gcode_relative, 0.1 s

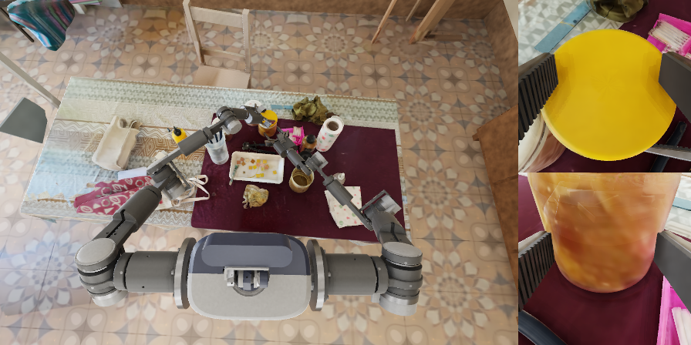R 673 -77 53, 79 43 -44, 48 -88 0, 68. L 712 -63 133, 40 -57 -72, -82 -58 0, 68. Camera 21 -14 1271, 33 0 -94, 1 -100 1

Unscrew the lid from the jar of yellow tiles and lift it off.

T1 G91 G1 X0.0 Y0.0 Z0.0 A0.0 B0.0 C0.0 S65.9
T2 G91 G1 X0.4 Y0.8 Z-0.2 A0.5 B-0.1 C3.7 S67.2
